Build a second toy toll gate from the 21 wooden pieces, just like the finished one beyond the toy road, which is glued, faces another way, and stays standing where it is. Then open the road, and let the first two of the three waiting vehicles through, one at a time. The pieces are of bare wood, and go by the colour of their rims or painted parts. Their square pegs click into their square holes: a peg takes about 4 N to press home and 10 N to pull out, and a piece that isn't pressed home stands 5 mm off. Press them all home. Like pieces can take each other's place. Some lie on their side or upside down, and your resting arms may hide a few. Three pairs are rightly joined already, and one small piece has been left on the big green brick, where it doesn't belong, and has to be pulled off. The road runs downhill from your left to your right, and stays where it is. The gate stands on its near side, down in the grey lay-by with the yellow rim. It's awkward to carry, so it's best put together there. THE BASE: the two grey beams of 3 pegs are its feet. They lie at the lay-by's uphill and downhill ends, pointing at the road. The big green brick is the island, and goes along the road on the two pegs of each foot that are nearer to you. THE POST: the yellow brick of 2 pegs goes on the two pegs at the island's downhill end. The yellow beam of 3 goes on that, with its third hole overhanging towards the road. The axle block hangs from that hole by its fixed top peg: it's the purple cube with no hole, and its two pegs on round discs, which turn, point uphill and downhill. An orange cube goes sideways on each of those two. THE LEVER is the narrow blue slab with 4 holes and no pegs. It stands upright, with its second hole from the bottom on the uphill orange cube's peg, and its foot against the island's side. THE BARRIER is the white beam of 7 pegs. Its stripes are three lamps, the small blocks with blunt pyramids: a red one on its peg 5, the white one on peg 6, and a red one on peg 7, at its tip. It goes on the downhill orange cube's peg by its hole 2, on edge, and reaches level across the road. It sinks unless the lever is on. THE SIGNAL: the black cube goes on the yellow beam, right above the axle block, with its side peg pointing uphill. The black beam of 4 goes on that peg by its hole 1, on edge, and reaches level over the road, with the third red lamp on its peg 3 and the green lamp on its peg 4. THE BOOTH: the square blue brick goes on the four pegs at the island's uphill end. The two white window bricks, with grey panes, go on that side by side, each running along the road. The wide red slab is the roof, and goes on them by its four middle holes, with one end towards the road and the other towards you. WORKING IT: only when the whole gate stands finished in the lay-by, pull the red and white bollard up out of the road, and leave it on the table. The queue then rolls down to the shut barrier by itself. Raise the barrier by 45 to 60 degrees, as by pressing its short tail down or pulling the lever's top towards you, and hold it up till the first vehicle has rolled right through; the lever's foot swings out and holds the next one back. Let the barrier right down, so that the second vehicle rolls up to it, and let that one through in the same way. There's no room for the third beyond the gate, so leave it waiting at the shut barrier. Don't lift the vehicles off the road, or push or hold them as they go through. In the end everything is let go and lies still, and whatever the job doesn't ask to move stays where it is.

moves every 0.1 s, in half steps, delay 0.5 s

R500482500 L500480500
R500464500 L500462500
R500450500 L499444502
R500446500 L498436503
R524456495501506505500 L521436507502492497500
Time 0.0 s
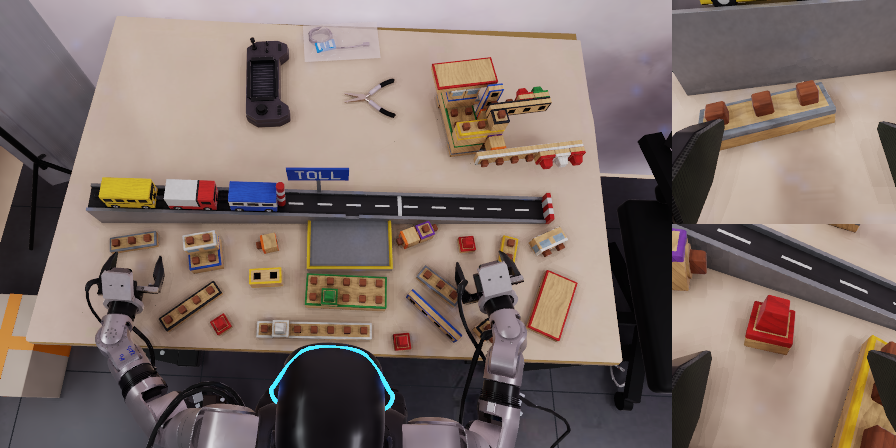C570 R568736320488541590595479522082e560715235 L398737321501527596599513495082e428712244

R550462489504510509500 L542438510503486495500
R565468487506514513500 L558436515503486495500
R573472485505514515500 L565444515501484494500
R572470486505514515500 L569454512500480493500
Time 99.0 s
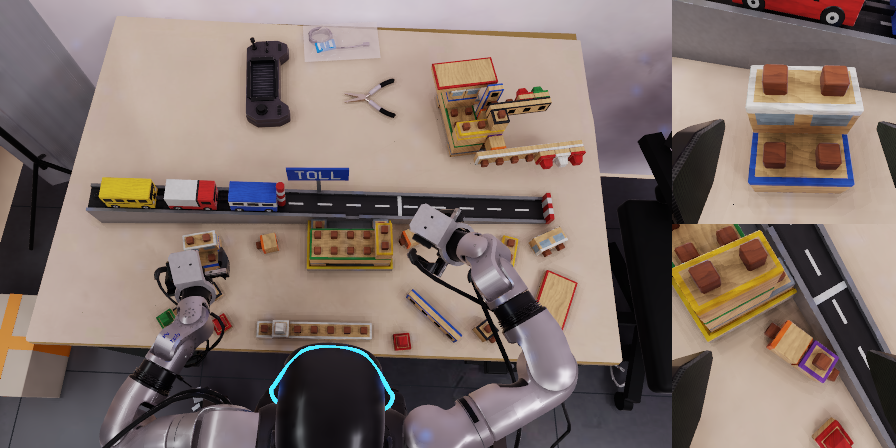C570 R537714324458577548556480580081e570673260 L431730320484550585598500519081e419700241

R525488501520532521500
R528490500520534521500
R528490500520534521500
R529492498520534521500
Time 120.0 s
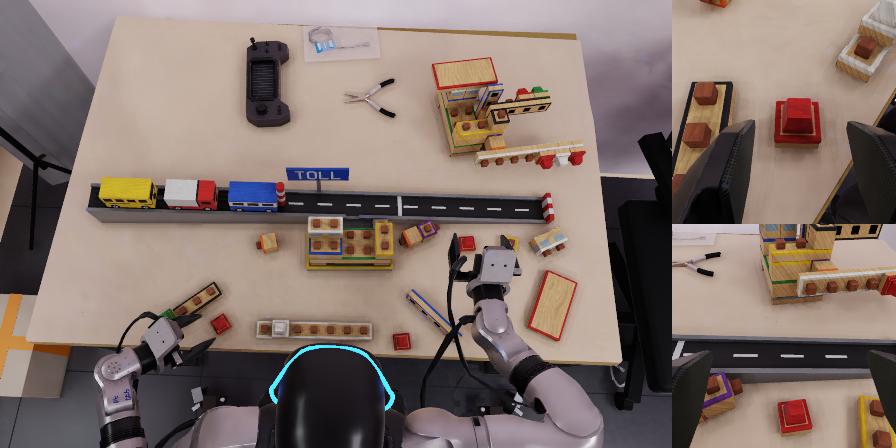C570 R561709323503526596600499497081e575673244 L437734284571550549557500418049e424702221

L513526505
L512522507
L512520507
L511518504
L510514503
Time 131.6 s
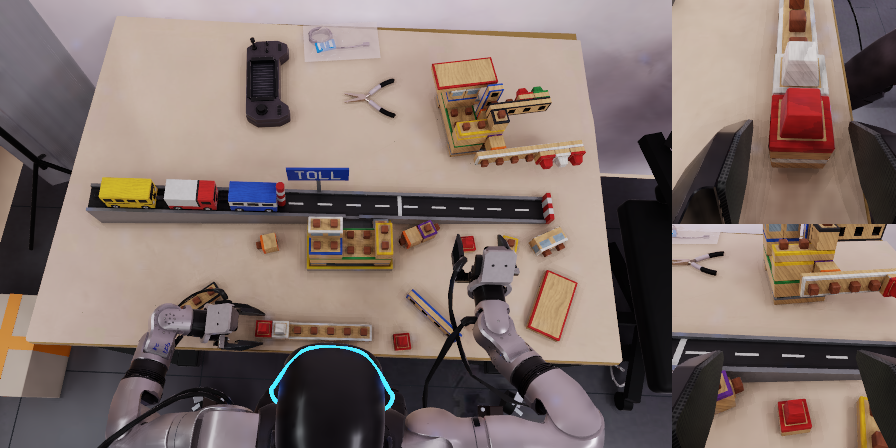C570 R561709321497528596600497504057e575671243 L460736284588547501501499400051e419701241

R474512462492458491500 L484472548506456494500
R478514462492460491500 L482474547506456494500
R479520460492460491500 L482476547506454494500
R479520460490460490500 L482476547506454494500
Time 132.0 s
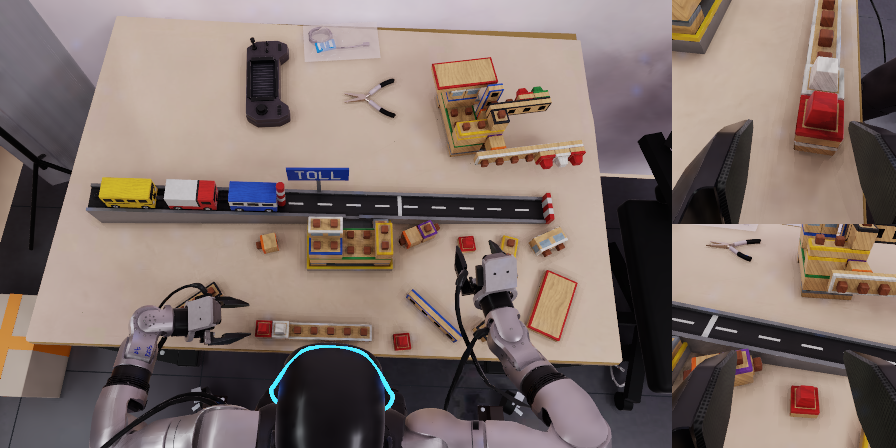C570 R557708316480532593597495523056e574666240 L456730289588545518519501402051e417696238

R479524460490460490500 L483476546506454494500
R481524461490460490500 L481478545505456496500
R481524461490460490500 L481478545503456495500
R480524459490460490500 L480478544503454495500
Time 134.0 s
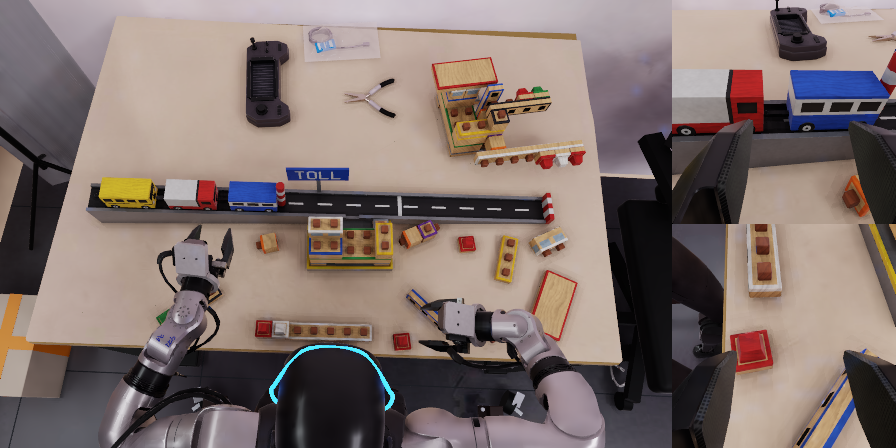C570 R535727283422562506505497600056e575673243 L442709326507525596600499493051e419700241

R494514490497490498500
R495512488497490498500
R498508492497494498500
R499504497
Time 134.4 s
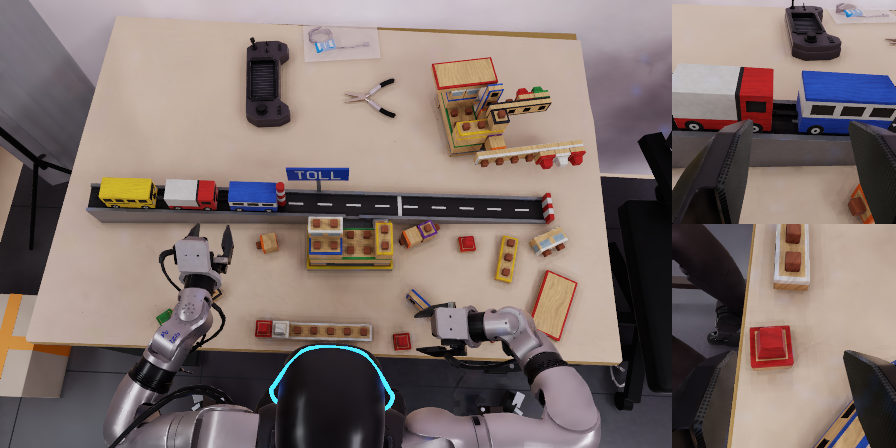C570 R534730281423564498496498600056e575675245 L442710327504527596600499496051e419701243

hold
hold
hold
hold
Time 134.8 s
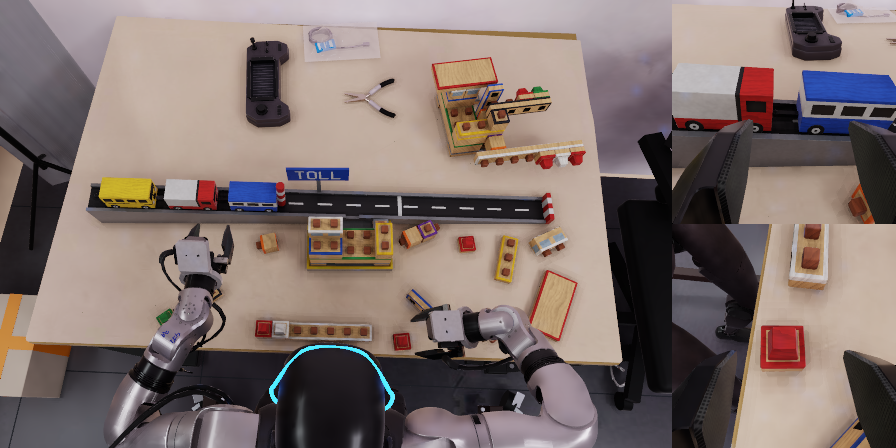C570 R533732279424565493490499599056e575676246 L442710327504526596600500496051e419701243

R490518497
R483530497
R481536496
R489528496
R492524498
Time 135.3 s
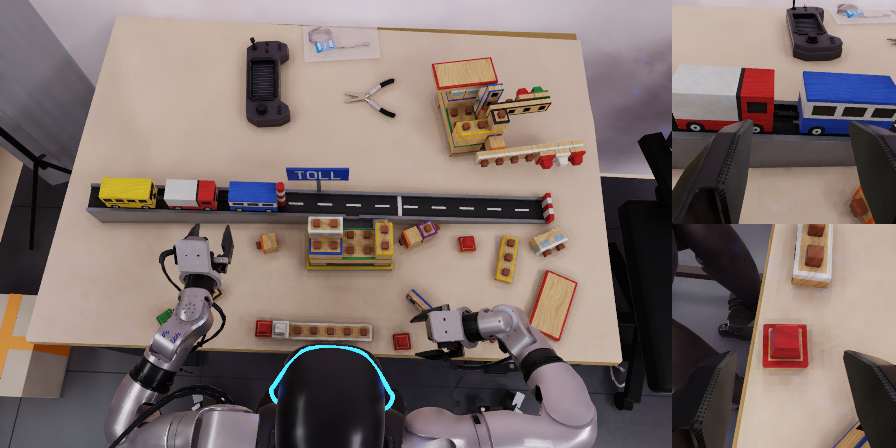C570 R533733279425565492490500599056e575677246 L442710327503526596600500496051e419701243

R492522498
R492520498
R493518496
R495514497
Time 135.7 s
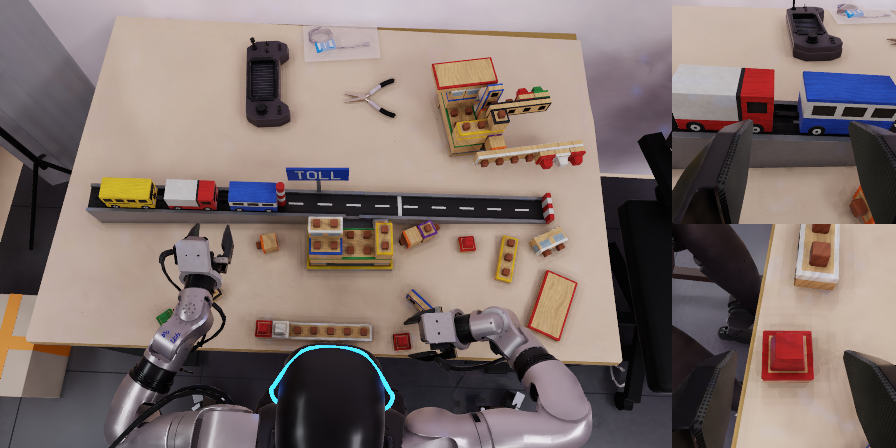C570 R530737279424565492490500599056e575680248 L442710327503526596600500496051e419701243

R495514497
R495516497
R495512497
R498508496
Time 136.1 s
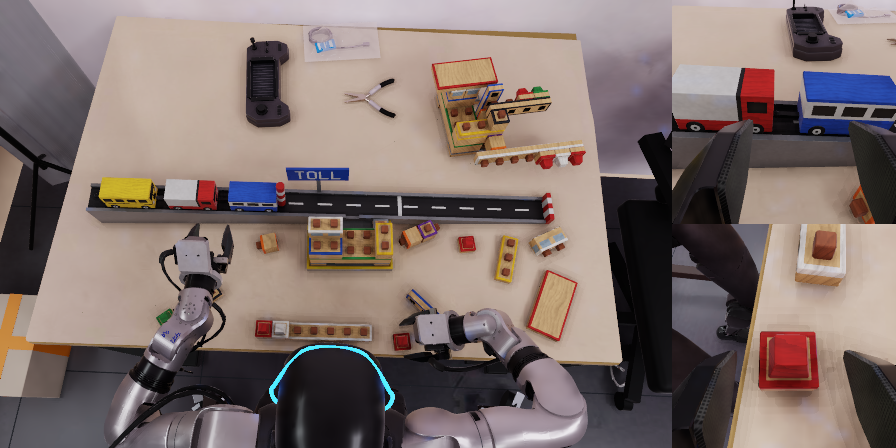C570 R529741279424565492490500599056e575682248 L442710327503526596600500496051e419701243

R499504497
R499502497499500502460
R499502497499500502460
R499500497499500502460
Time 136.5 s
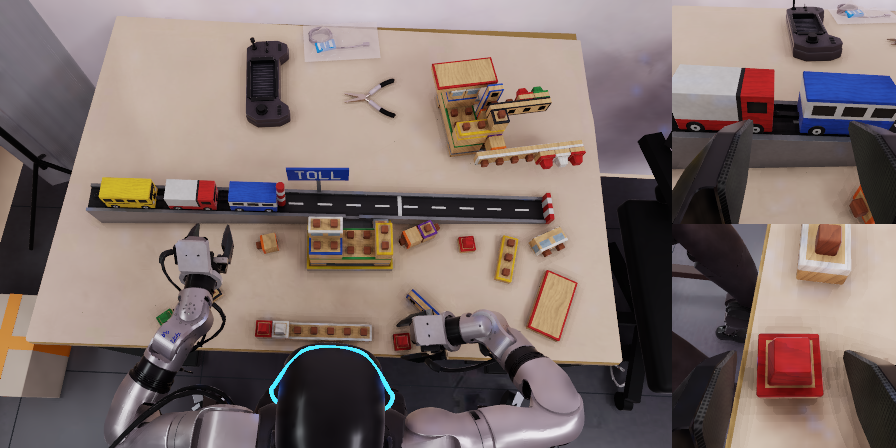C570 R528743279424565492490500599056e574684249 L442710327503526596600500496051e419701243

R499500497500500500470
R499500497500500500470
R499500497500500500470
hold
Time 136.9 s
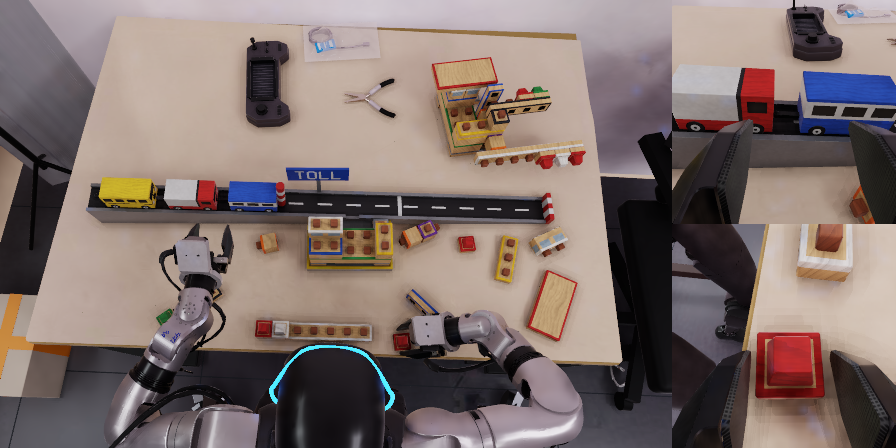C570 R528743279425565493490500600031e574684249 L442710327503526596600500496051e419701243

hold
hold
hold
R489470503
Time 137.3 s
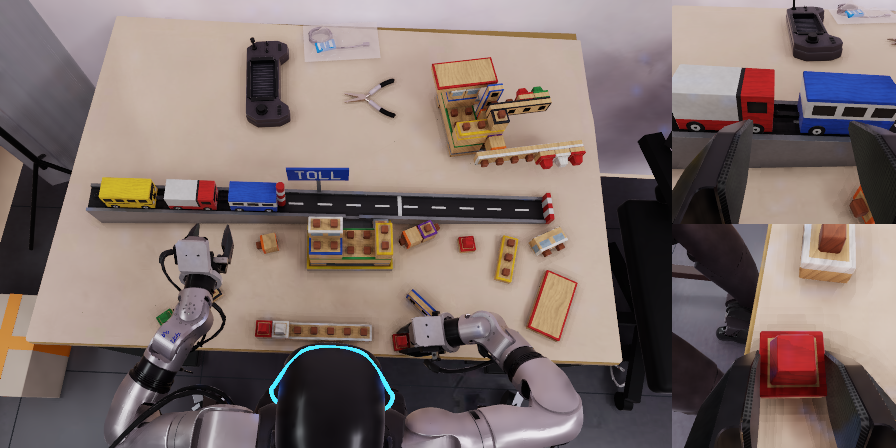C570 R528743278424565492490500600031e574684249 L442710327503526596600500497051e419701243

R479442504500502500490
R449444508499504502490
R426464508500506504490
R420480507498506503490
R420486507499506502490
R419488509
R420490507500506500490
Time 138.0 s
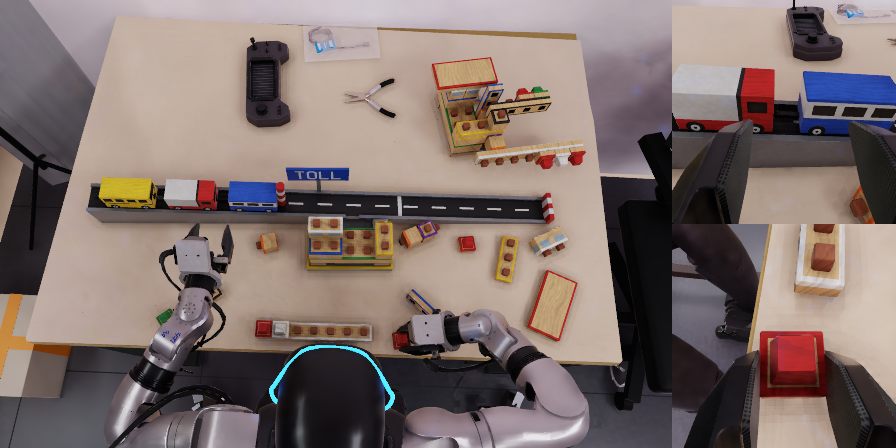C570 R525736279425566494491500600031e575681249 L442710327503526596600500497051e419701243

R421492505500506500490
R421494505498506499490
R424492507
R429494508499506497490e461540547
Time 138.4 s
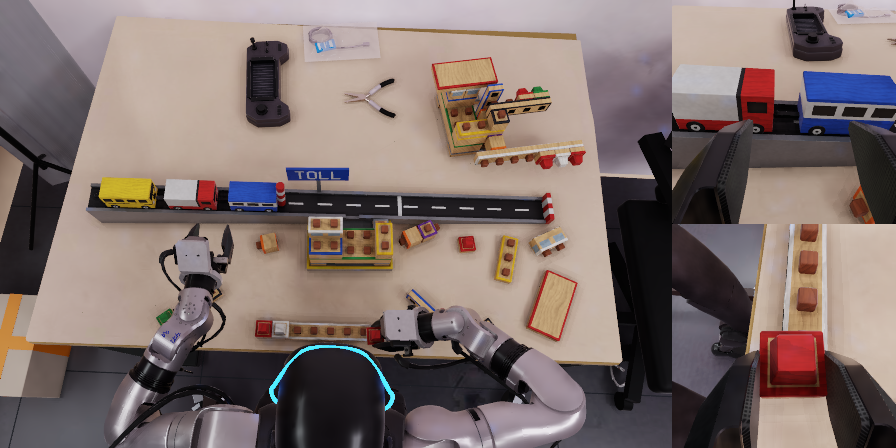C570 R510734280424564496494499600031e573682253 L442710327503526596600500497051e419701243

R438494508501506498490e460538542
R445492508503506499490
R457494510
R468494507
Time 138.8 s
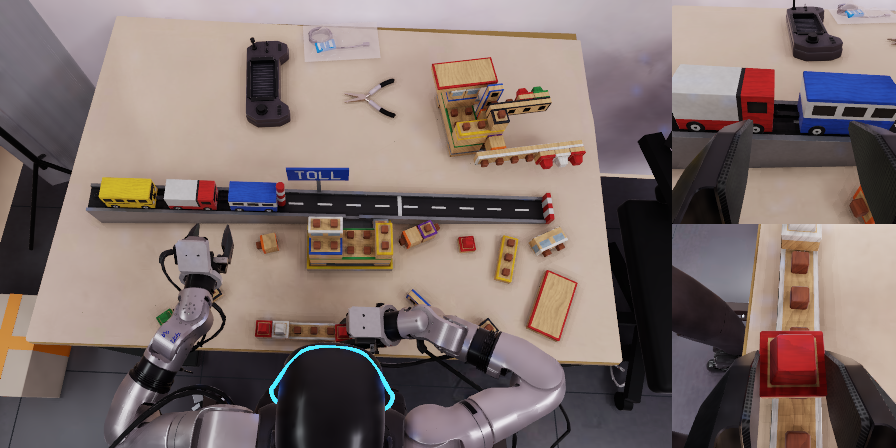C570 R496732282423564498497500600031e569688261 L442710327503526596600500497051e419701243

R474498508
R475500507
R475500507502502501490
R479502504
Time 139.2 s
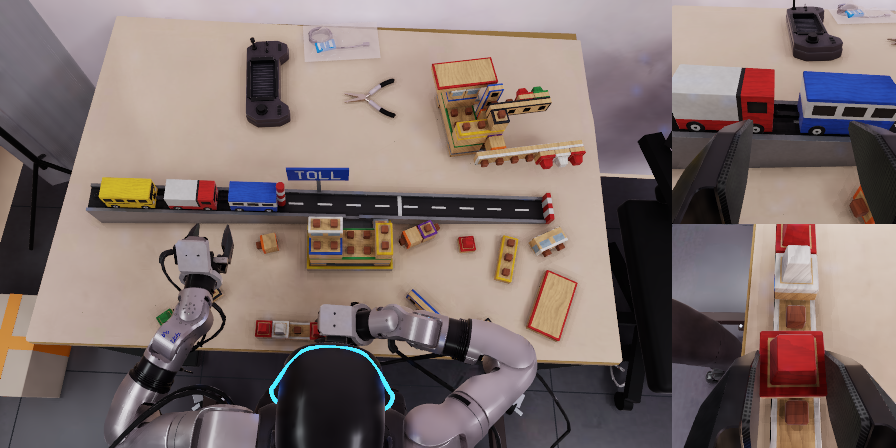C570 R486732282424565500500500600031e562693268 L442710327503526596600500497051e419701243

R481500505
R479500504
R479500504
R485498503
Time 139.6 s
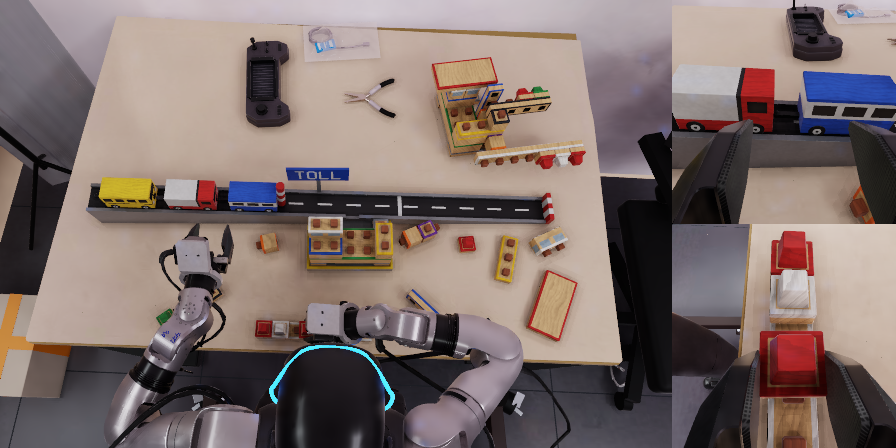C570 R482733283424565501501500600031e559695271 L442710327503526596600500497051e419701243

R491496504
R494494503
R495494501
R493492500
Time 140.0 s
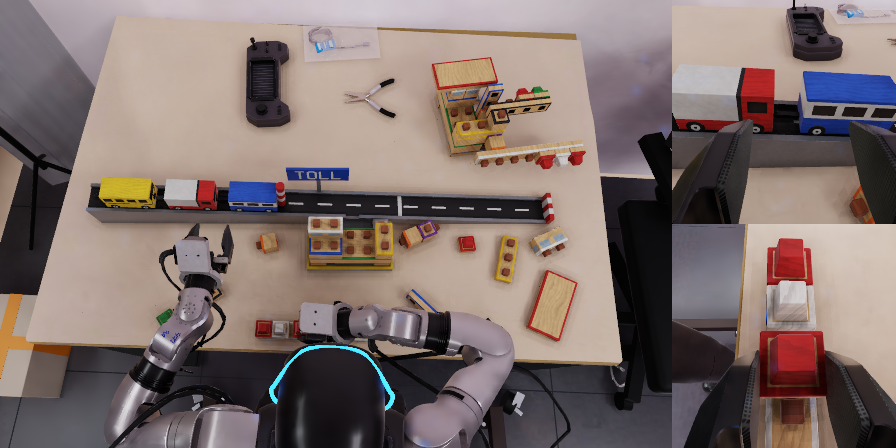C570 R479734283424565501502500600031e556697272 L442710327503526596600500497051e419701243

R493492500
R495494501
R497496501
R497496501
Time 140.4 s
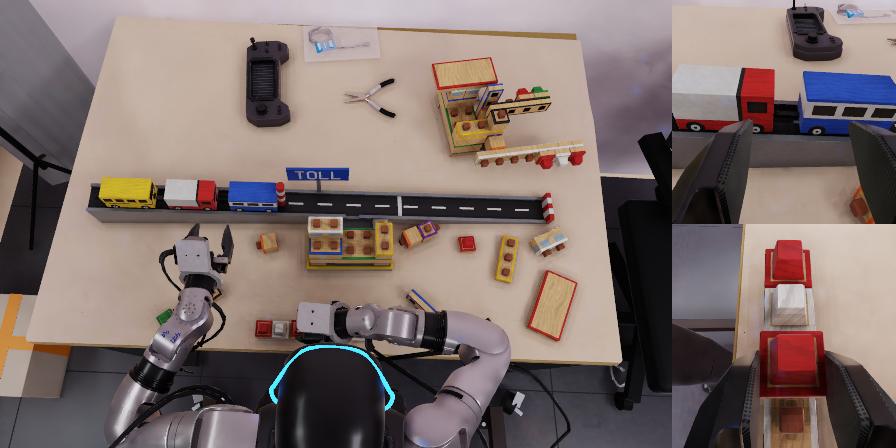C570 R479734283424565501502500600031e555697272 L442710327503526596600500497051e419701243

hold
hold
hold
hold
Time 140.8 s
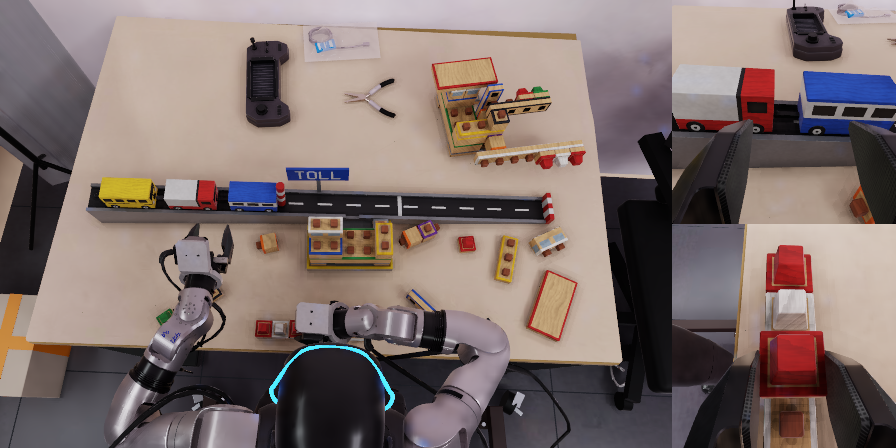C570 R478734283424565501501500600031e555697272 L442710327503526596600500497051e419701243

R500506500
R500512500502502501490
R500512500
R500514500
R500514500
R501512498
R503508499
R503504499
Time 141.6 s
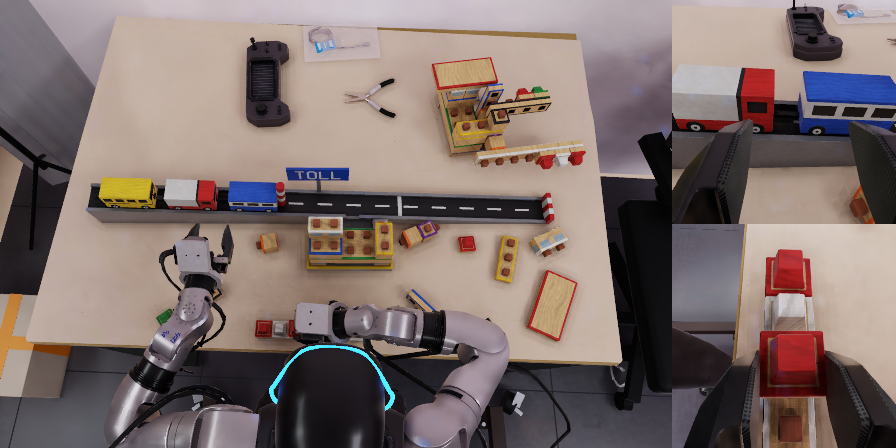C570 R478734283423564502502499600031e555698272 L442710327503526596600500497051e419701243

R503504499
R503506499
R503506499
R503504499
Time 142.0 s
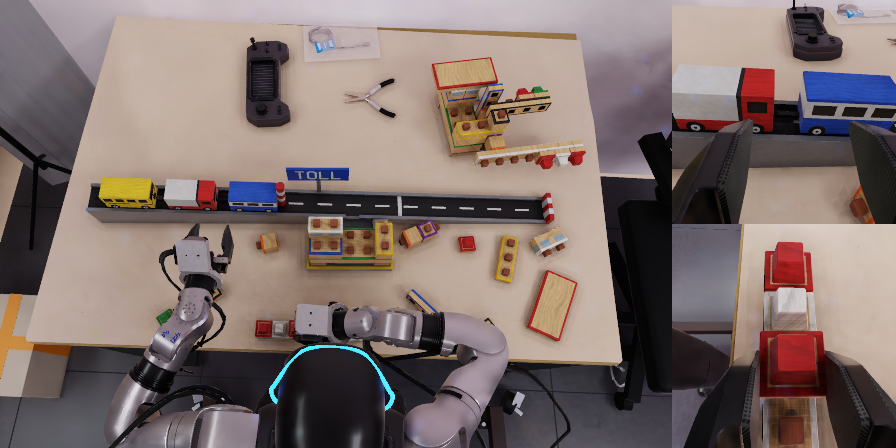C570 R478735283423564502502498600031e555698272 L442710327503526596600500497051e419701243

hold
hold
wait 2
R500506500
R500510500
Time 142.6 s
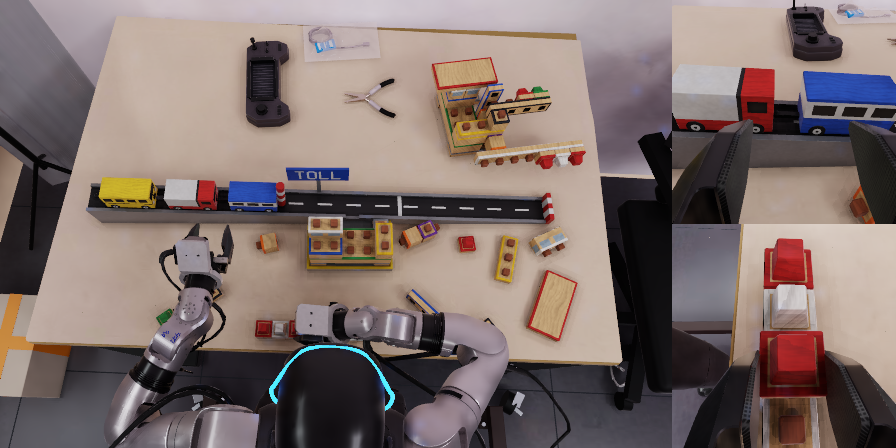C570 R478736283423564502502499600031e555699272 L442710327503526596600500497051e419701243

R499512502
R499510502
R499514502
R499512502
R497506501
R500506500
R500506500
R500506500
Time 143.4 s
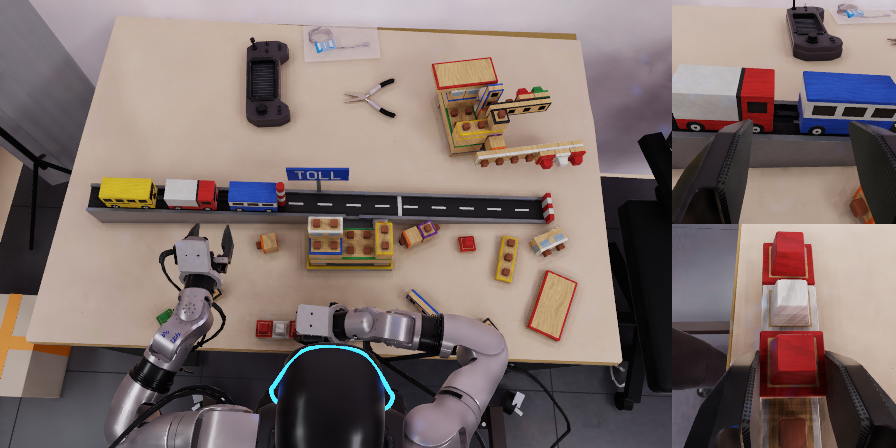C570 R478738283423564503502499600031e555699271 L442710327503526596600500497051e419701243

R501506498
R503504499
R503504499
R503504499
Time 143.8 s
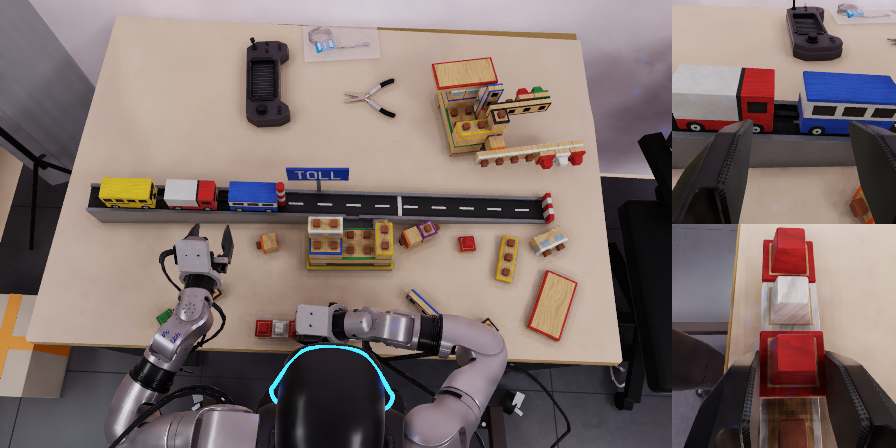C570 R477738284423563503502499600031e555700271 L442710327503526596600500497051e419701243

R503504499
R505508499499502497490
R508514498498502496490
R511518497497502494490
R510516499499500495490
R510516499497502494490
R513522498498502492490
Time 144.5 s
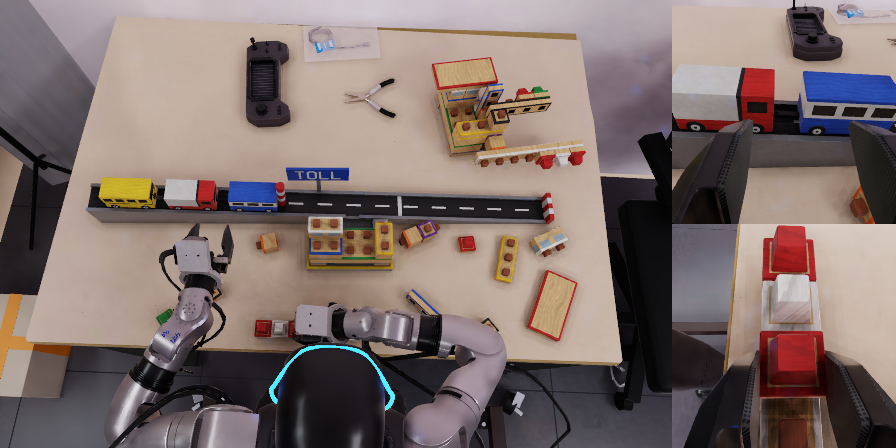C570 R477738284423564503502499600031e554700271 L442710327503526596600500497051e419701243

R514524496496502491490
R514522496495502493490
R513522498495502493490
R514520496496502491490
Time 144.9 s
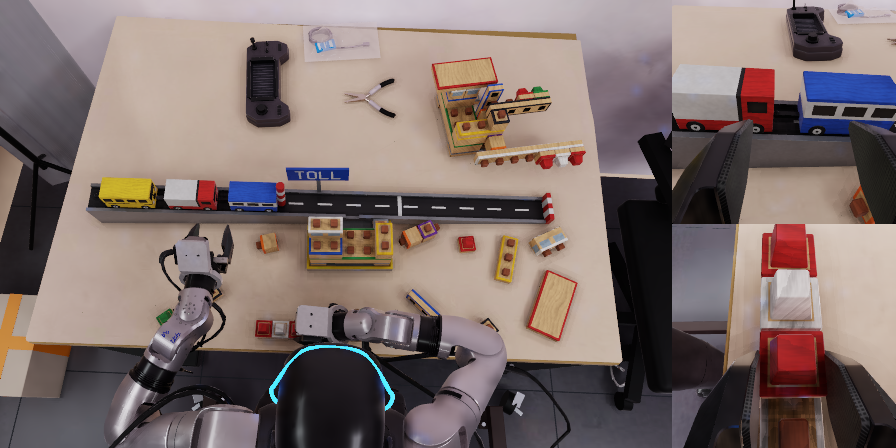C570 R477739283423564503502499600031e555700271 L442710327503526596600500497051e419701243

R514520496498502492490
R514520496498502492490
R513522498498502492490
R513522498496502491490
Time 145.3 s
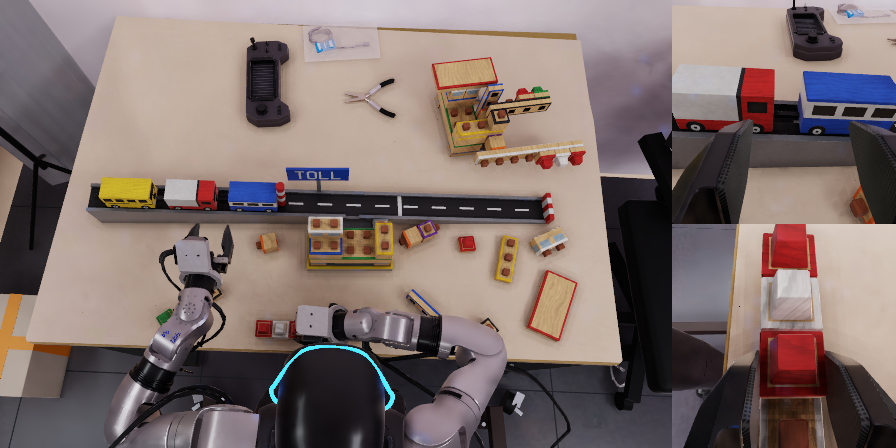C570 R477739283423563502502499600031e555700271 L442710327503526596600500497051e419701243

R514520496496502491490
R504506498499500497490
R495492501502500504490
R495494501501500503521
R497498501501500503521
R497498501501500503518
R494488503
R495490504
R494490503
R495490504
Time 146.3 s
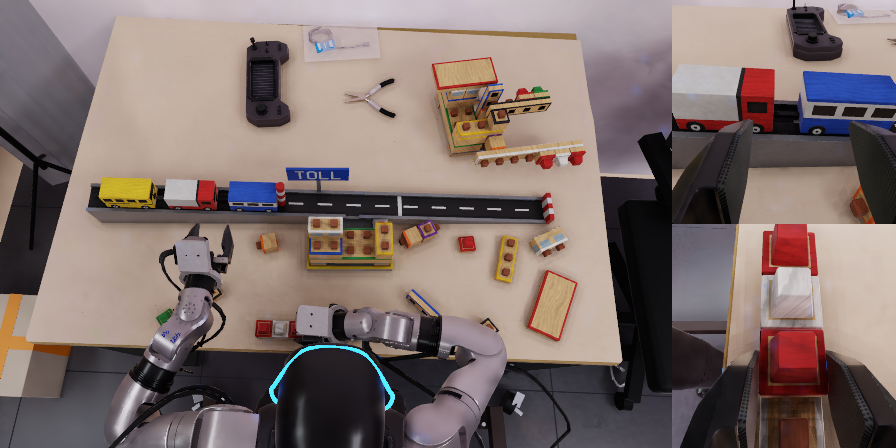C570 R478741283424565502503500600049e555700271 L442710327503526596600500497051e419701243

R496494502
R496494502
R499496502
hold
